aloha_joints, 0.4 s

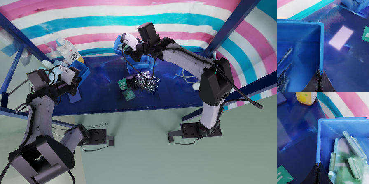R joints 36 116 94 -20 -25 -25, 408 70 173, 30 72 -62, 94 -35 5, 2. L joints 24 66 38 -30 42 50, 285 313 142, 63 -45 -63, -61 -79 -5, 2. Camera -28 34 798, 32 -2 -95, -7 -100 0
[0.423, 1.147, 0.669, -0.529, 0.732, 0.874, 0.02, 0.622, 2.026, 1.634, -0.351, -0.431, -0.429, 0.02]

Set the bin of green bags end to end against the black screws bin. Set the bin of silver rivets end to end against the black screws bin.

[0.454, 1.146, 0.637, -0.584, 0.755, 0.923, 0.00, 0.671, 2.286, 2.010, -0.584, -0.565, -0.553, 0.00]
